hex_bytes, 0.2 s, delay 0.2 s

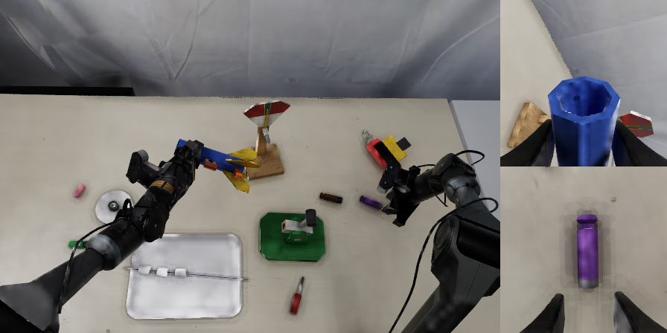R 395 884 387, -24 97 10, 43 1 90, 34. L -90 709 419, 32 37 87, 35 -90 25, 39. Camera 926, 4 88 48, 100 -4 0

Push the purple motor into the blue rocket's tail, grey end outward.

80380184D800800800A5C800800800800800800FFF
